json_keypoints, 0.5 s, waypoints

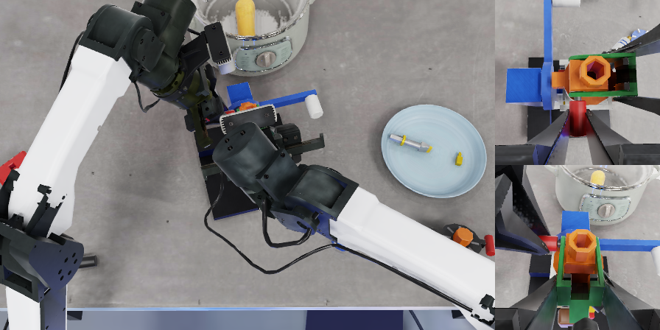R 343 -12 225, 77 12 -62, 20 -98 7, 34. L 377 34 228, 5 -51 -86, -98 -20 7, 13. Camera 2 6 878, 41 -1 -91, -2 -100 0
{"right": {"points": [250.7, -26.4, 300.1, 337.9, 14.5, 223.5, 349.0, -38.6, 227.1]}, "left": {"points": [371.2, 96.1, 330.4, 360.8, 31.0, 228.8, 393.4, 37.8, 226.6]}}

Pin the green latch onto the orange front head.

{"right": {"points": [247.9, -21.4, 300.5, 336.0, 9.1, 224.3, 340.9, -10.2, 224.8]}, "left": {"points": [370.5, 78.1, 336.5, 364.4, 1.3, 244.0, 384.1, 4.0, 242.6]}}
